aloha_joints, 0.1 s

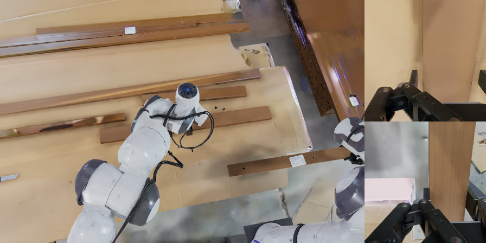R joints -3 1 -48 -146 1 146 -142, 278 -686 113, 0 0 -100, -100 2 0, 49. L joints -38 44 1 -94 -1 139 53, 550 -81 18, 0 0 -100, 100 -2 0, 81. Camera 97 19 1260, 35 -6 -93, -18 -98 0
[-0.656, 0.764, 0.019, -1.648, -0.012, 2.421, 0.933, 0.92, -0.059, 0.014, -0.842, -2.549, 0.011, 2.556, -2.481, 0.55]

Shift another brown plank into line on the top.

[-0.657, 0.749, 0.020, -1.653, -0.011, 2.408, 0.931, 0.92, -0.059, 0.014, -0.842, -2.549, 0.011, 2.556, -2.481, 0.10]
